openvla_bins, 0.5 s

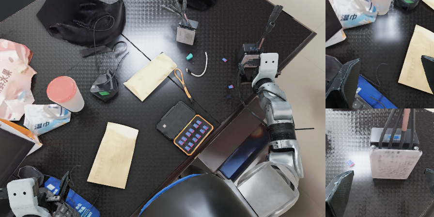R 298 -145 757, -2 -69 72, 100 -3 -1, 80. L -266 169 553, -4 -55 84, 99 -13 -4, 66. Camera 722, 0 -36 -93

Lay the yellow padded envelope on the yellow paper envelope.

112 133 121 124 120 118 255 140 112 141 129 130 136 173
